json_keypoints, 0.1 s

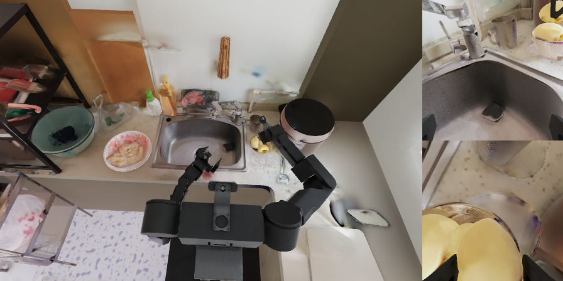R 550 -259 111, 41 3 -91, 43 -89 16, 52. L 429 34 104, 79 -58 -17, -61 -76 -21, 94. Camera -183 35 1170, 55 1 -84, 4 -100 1
{"right": {"points": [500.5, -263.0, 219.9, 534.8, -227.1, 104.9, 565.8, -290.7, 116.7]}, "left": {"points": [333.7, 104.3, 124.4, 394.1, -9.4, 91.7, 463.7, 78.0, 115.8]}}

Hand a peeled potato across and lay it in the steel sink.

{"right": {"points": [501.8, -243.7, 260.7, 536.7, -217.1, 148.0, 552.8, -243.8, 151.0]}, "left": {"points": [333.5, 104.1, 124.4, 394.4, -9.2, 91.7, 463.4, 77.8, 115.7]}}
